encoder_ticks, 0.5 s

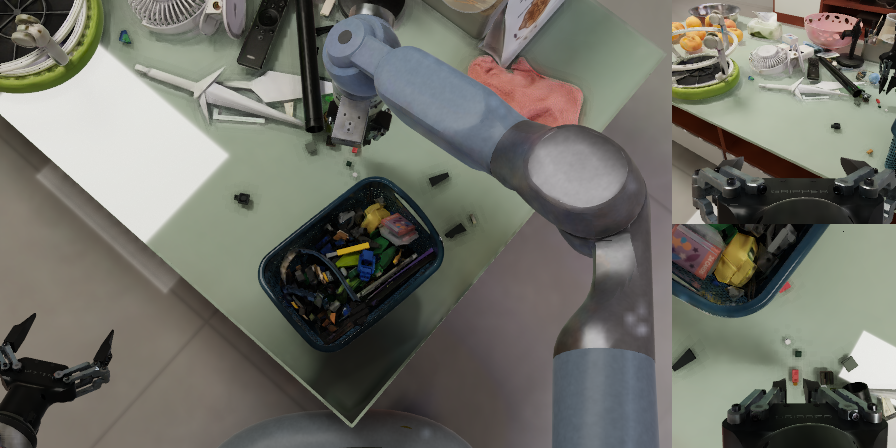R joints 21 81 -84 50 -7 29 -59, 580 -51 44, 0 0 -100, 28 96 0, 19. L joints 112 -78 -73 -136 -19 34 40, 292 333 206, 78 -22 -59, -25 -97 3, 103. Camera 127 4 1285, 25 -1 -97, -5 -100 0
2291,2973,1095,2614,1971,2380,1377,19,3322,1155,1216,505,1833,2434,2508,103

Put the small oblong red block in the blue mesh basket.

2278,2981,1093,2593,1962,2388,1389,18,3322,1155,1216,505,1833,2434,2508,103
